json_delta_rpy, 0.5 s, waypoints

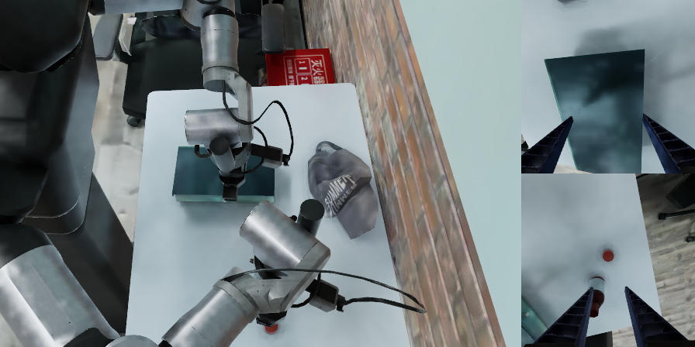R 369 -245 145, 0 0 -100, -31 -95 0, 46. L 314 95 80, 12 22 -97, -13 -96 -24, 102. Camera 338 -529 1057, 3 54 -84, 100 -5 0

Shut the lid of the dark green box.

{"right": {"position": {"x": -0.2, "y": 0.0, "z": -0.3}}, "left": {"position": {"x": -1.4, "y": -7.5, "z": 74.0}, "rotation": {"roll": -7.2, "pitch": 1.1, "yaw": -0.2}}}
